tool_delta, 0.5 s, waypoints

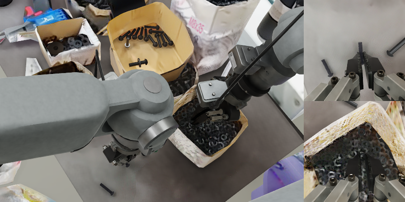R 173 810 333, -39 92 -8, -23 -1 97, 10. L 31 834 248, -1 100 0, 83 1 56, 5. Camera 860, 9 90 42, 99 -10 0

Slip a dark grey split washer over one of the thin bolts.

R544498404501506500490 L508539419477531557495
